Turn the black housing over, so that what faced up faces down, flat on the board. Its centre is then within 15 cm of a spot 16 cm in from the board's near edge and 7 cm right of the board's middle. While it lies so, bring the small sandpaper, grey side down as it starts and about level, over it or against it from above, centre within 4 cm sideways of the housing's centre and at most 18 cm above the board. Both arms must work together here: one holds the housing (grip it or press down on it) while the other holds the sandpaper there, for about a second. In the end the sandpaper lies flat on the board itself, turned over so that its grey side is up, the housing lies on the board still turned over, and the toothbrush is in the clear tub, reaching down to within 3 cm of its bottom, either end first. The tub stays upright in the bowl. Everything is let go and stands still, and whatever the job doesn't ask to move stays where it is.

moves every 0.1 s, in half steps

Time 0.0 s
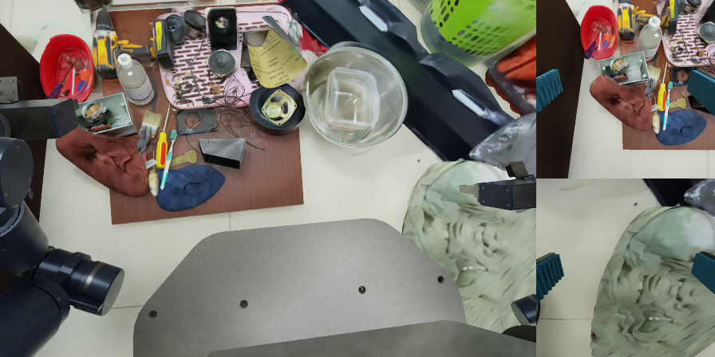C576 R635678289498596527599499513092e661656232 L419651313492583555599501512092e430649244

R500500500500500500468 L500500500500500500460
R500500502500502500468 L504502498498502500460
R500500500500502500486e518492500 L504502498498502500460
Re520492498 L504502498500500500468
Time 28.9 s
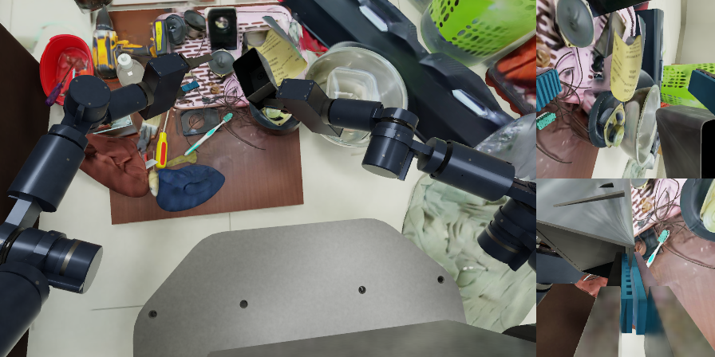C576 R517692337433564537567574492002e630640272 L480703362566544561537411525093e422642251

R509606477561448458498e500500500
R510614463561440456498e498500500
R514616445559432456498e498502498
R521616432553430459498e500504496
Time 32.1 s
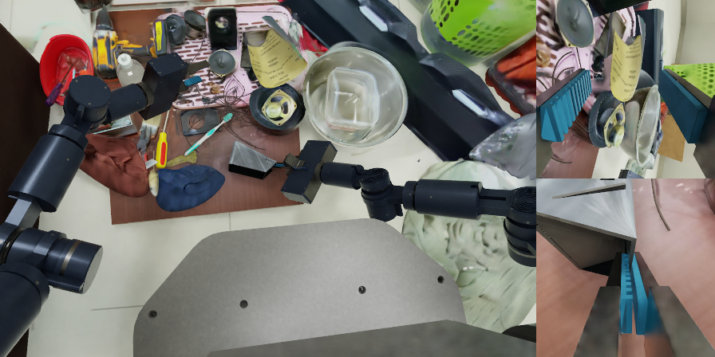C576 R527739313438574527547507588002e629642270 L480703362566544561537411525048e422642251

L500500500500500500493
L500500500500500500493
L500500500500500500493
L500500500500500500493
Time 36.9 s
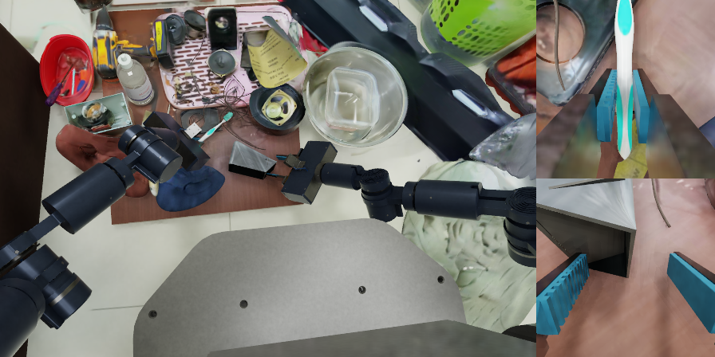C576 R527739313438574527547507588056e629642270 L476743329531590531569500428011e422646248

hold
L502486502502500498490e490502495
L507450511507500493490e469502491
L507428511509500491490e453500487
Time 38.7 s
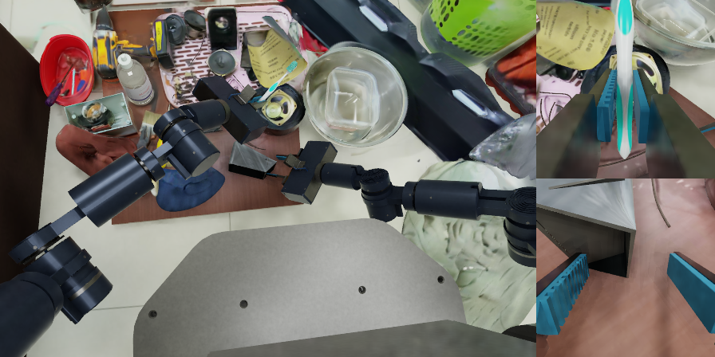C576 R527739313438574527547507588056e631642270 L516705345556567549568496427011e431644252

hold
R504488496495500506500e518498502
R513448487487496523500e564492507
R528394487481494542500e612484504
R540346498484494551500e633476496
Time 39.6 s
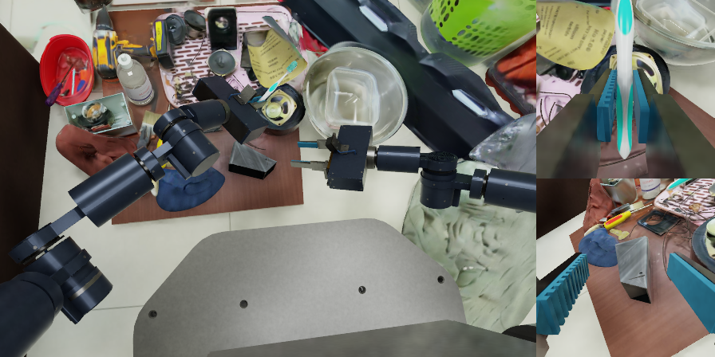C576 R536702311412544515532534588056e660636269 L516705345556567549568495427011e431644252

hold
hold
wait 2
R494500521496508500500e490504501
R478494576484528502500e465508510
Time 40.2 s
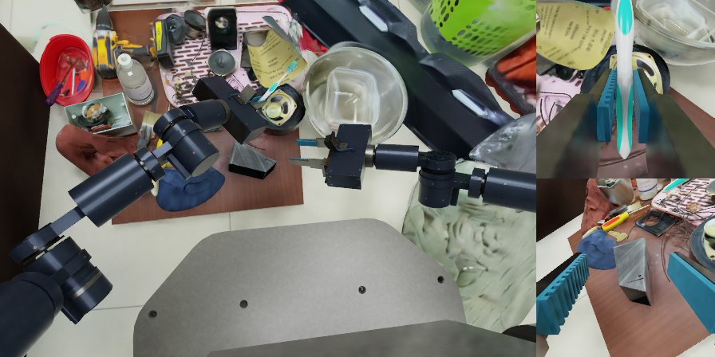C576 R535702315413545519538538585056e657636270 L516705345556567549568495427011e431644252

R462486633469552505500e434510519
R457482658453570509500e411508523
R458486648440578514500e397506521
R462498613434576517500e394502515
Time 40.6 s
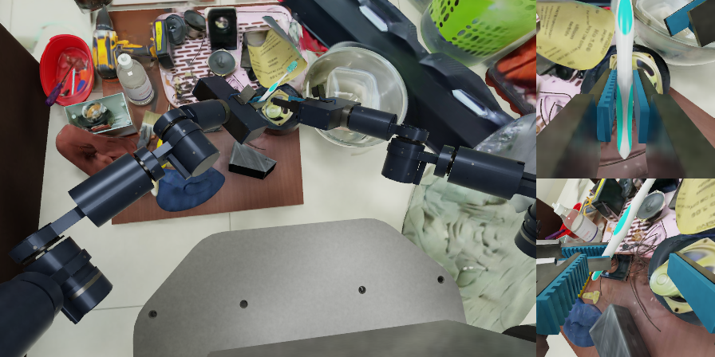C576 R527700347427552544567566534056e639638274 L516705345556567549568495427011e431644252

R465508567436568519500e403496508
R470512531446552514500e421494504
R479508508467528506500e452496501
R490502499488510503500e482498500
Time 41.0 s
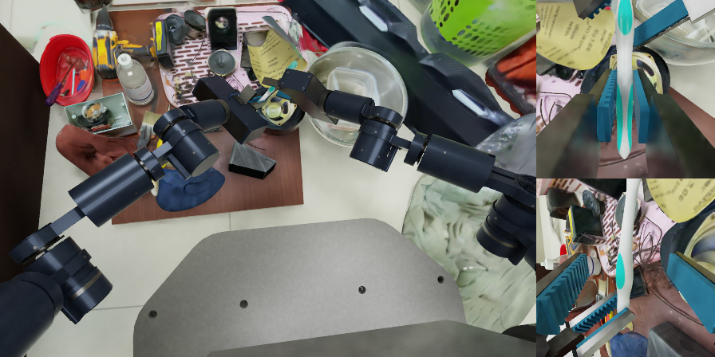C576 R522702354437561548564576487056e624637275 L516705345556567549568495427011e431644252

hold
hold
hold
hold
R498500500500500500460
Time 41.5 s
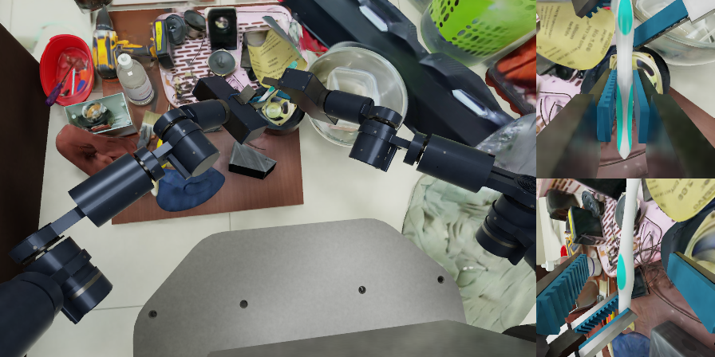C576 R522702354437562548564576487047e624637275 L516705345556567549568495427011e431644252

R498500502500500500460
R498500502500500500462
R500500500500500500479
R500500500500500500491
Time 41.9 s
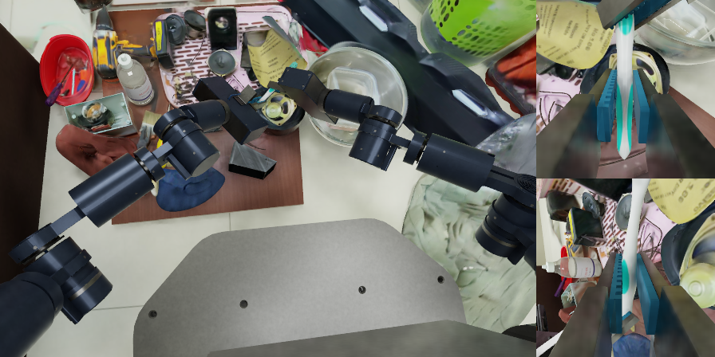C576 R522701354437561548564576487009e624637275 L516705345556567549568495427011e431644252

R498500500500500500491
R498500500500500500491 L500498500500500500535
L498498500500500500535
L500500500500500500521
Le507504495
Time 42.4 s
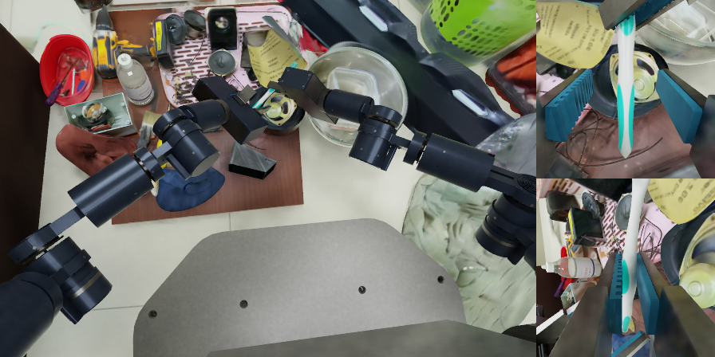C576 R522702354437562548564576487009e624637275 L516705345556567549569496427046e431644252

hold
hold
hold
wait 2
R513502505498502498491e508496505
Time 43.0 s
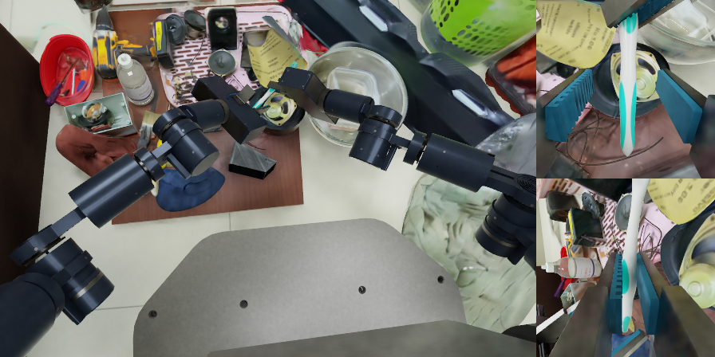C576 R522702354438562548564575486009e625636276 L516705345556567549569495428046e431644251

R546504519495508489491e520484516
R593506536490516479491e537470530
R634506547487526470491e550456538
R668500548488534464491e558446540
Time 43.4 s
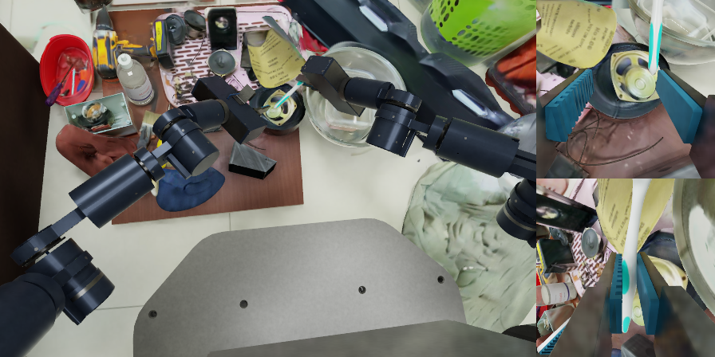C576 R545703362458575550573561469009e632629281 L516705345556567549569495428046e431644251

R689490543490536463491e562440537
R694482533490538465491e561440531
R679476521491538469491e554444524
R642474511495530475491e541456514
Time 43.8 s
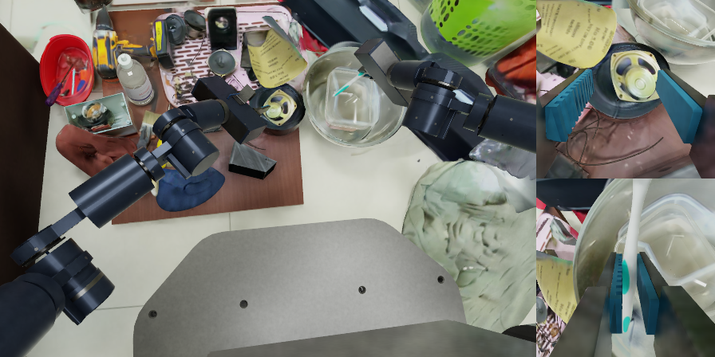C576 R584700368493586551574539445009e644618287 L516705345556567549569495428046e431644251

R586482505498518486491e525474507
R532492501499506494491e510490503
R506498501
hold
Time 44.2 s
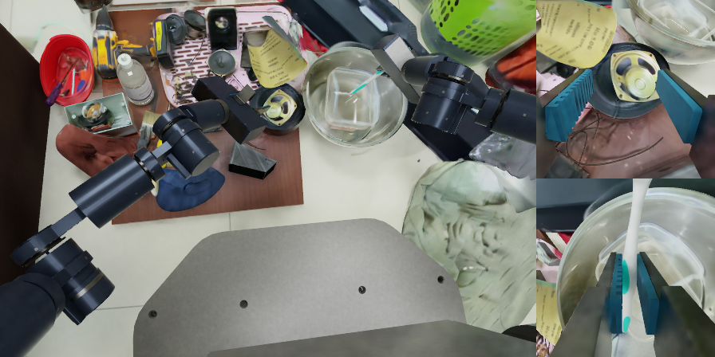C576 R592698368500586551572535440009e646615288 L516705345556567549569495428046e431644251

hold
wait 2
R500510500e498506498
R500532502500504500491e484516496
R498560504498506500491e467528492
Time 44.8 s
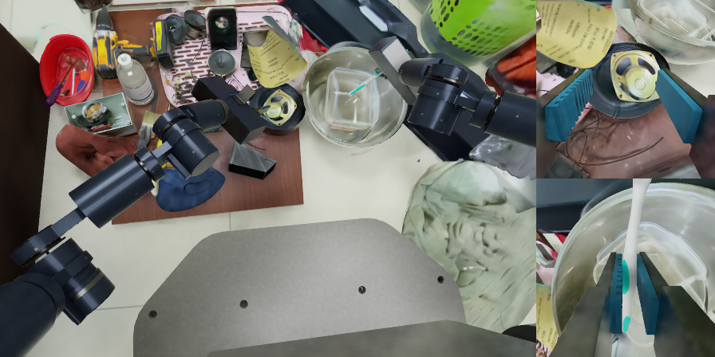C576 R592703369501586550571535439009e644617287 L516705345556567549569495428046e431644251

R498580504498504498491e453536489
R498590500498504496491e443542484
R498588498500504496491e440544477
R497580494500504496491e442542476
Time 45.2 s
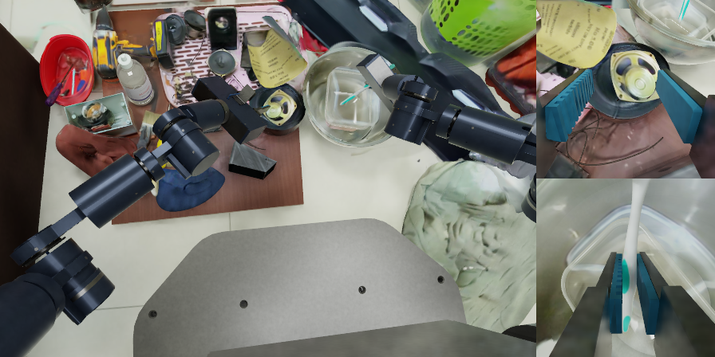C576 R592721369505586550570533437009e633625284 L516705345556567549569495428046e431644251

R497566492500504496491e446536476
R495548493e460526478
R498528496502500498491e479516486
R498510498e494506495
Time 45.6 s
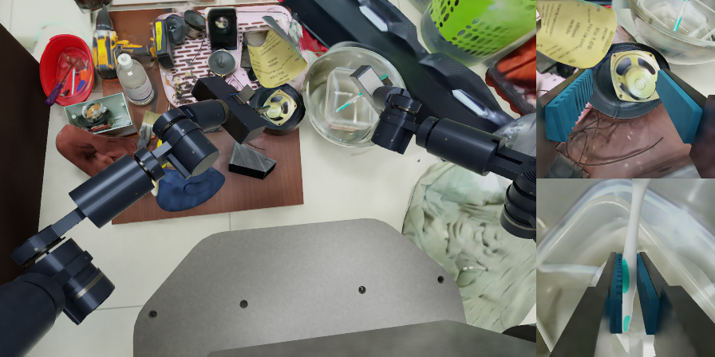C576 R592730368507586551570532436009e625630280 L516705345556567549569495428046e431644251

hold
hold
hold
hold
R500500498500500500516 L498500500500500500485
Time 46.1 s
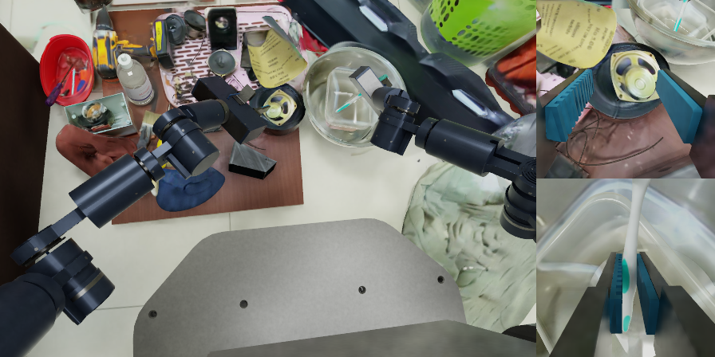C576 R592730368507586551570532436014e625631280 L516705345556567549569495428041e431644251

R500500498500500500516 L498500500500500500485
R500500500500500500506 L500500500500500500495
hold
hold
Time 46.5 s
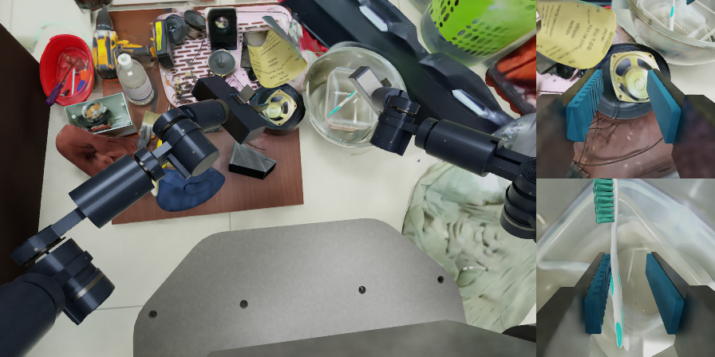C576 R592730368507586551570532436025e625631280 L516705345556567549569495427032e431644251

hold
hold
R496496504500494500500e506498503
R479484510504480496500e513492507
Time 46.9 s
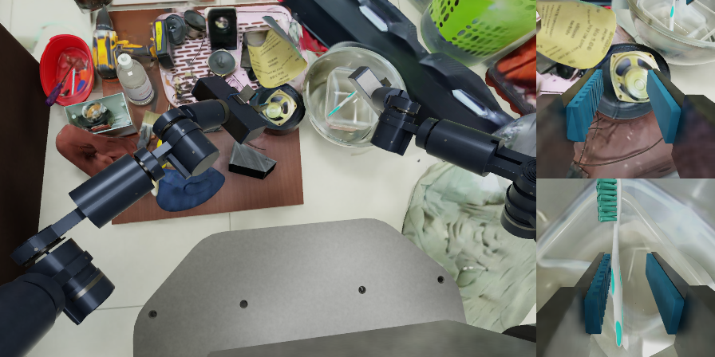C576 R590729368506585552573532439025e626630281 L516705345556567549569495427032e431644251

R458472516509462493500e523486513
R440462514511442489500e533480516
R425456502515430488500e544476519
R417454483518422486500e548470519
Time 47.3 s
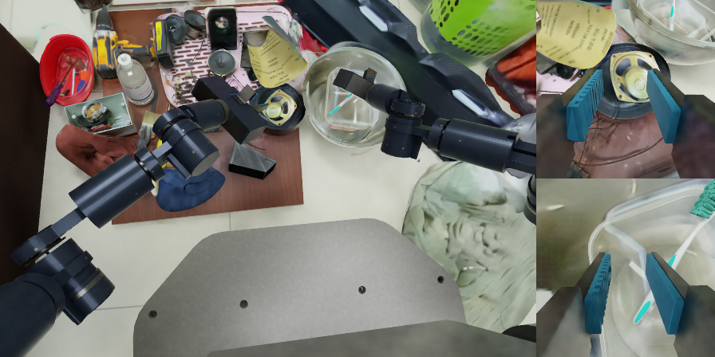C576 R575721369486580558594529483025e633626284 L516705345556567549569495427032e431644251

R416454459518414484500e552466518
R419458433516412484500e555464516
R427462410516414486500e555462514
R437464391515418490500e555462510
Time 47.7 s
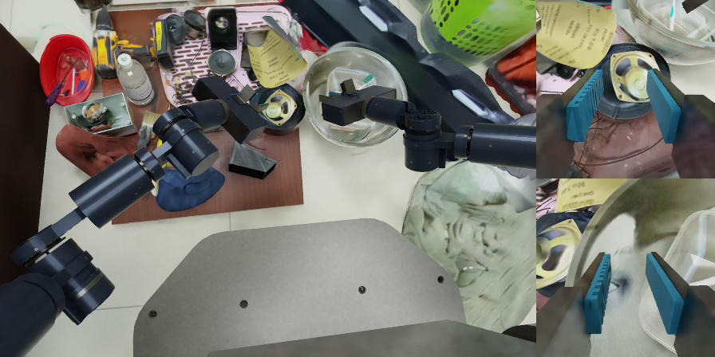C576 R557712352458577548585516550025e644618287 L516705345556567549569495427032e431644251

R451468380515424494500e552464506
R465470381512434497500e546468503
R477474395510444497500e538474502
R487478420506460499500e528482499
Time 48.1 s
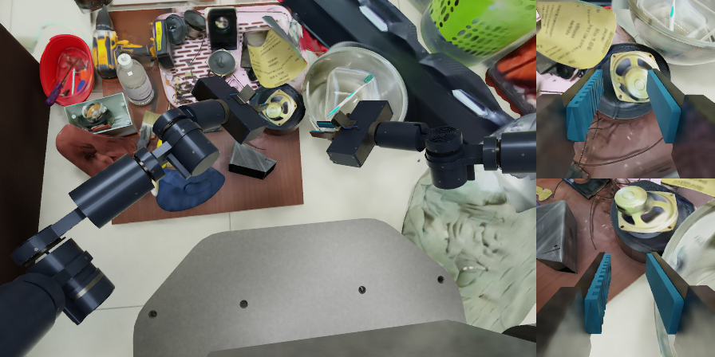C576 R550706327441575530553507585025e653612288 L516705345556567549569495427032e431644251

R493486453502478500500e516490500
R498496484500494502500e506496501
hold
hold
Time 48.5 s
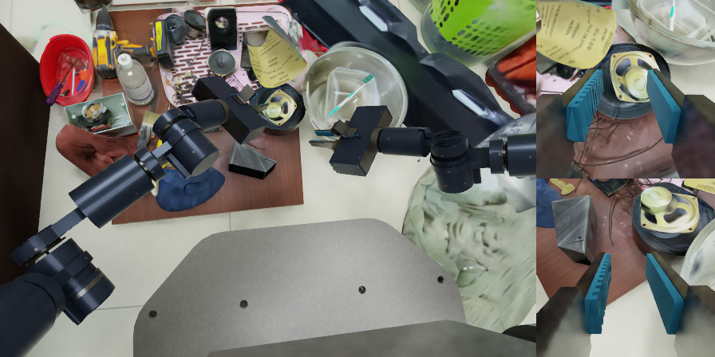C576 R549705323438574526547508588025e655611288 L516705345556567549569495427032e431644251

hold
hold
R490514495502498500500e492516497
R464550482e469556485
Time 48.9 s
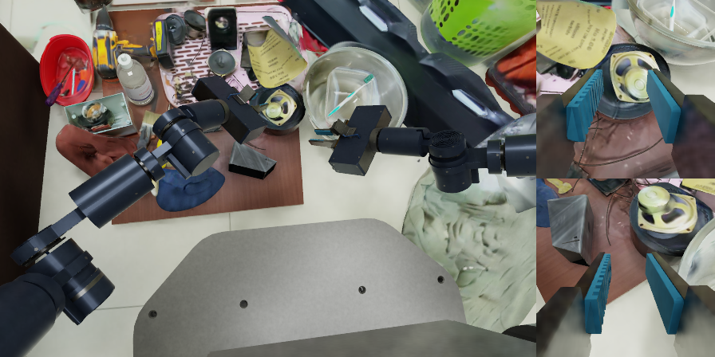C576 R548708323438574527547506588025e653614286 L516705345556567549569495427032e431644251

R438588459502498500500e445596466
R428604438e437612447
R437596433496500500500e442600439
R459564447e461564454
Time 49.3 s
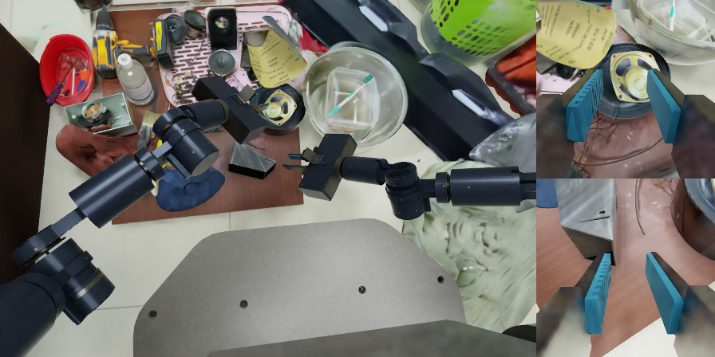C576 R534727311438574526546506589025e642634277 L516705345556567549569495427032e431644251

R485524474e486524480
R497504494
hold
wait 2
R496506504e494506495
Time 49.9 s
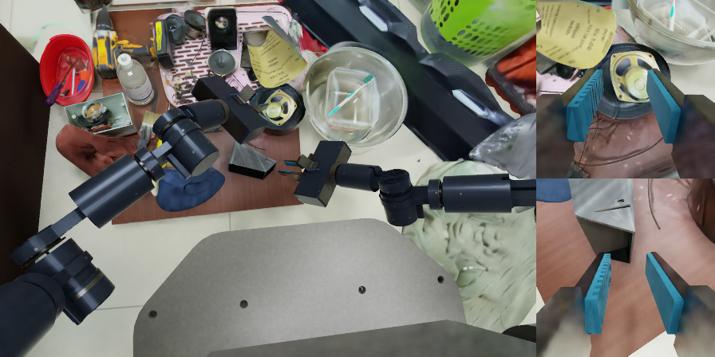C576 R533729310438574526546507589025e639637275 L516705345556567549569495427032e431644251

R485522510e475512493
R474538513e453516489
R468540515e443516486
R469532511e447514486
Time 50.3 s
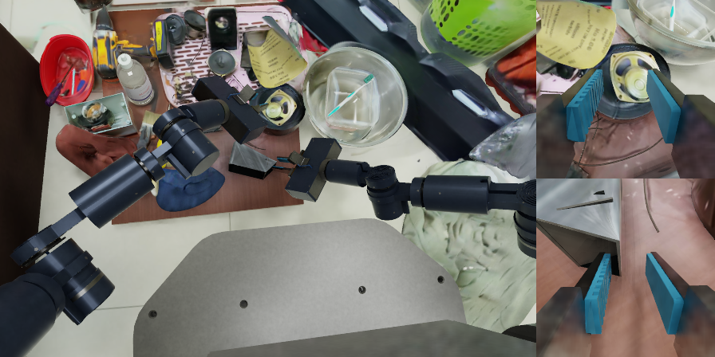C576 R528736314438574527547507588025e632640273 L516705345556567549569495427032e431644251

R477518506e465508490
R490506501e486504497
hold
hold
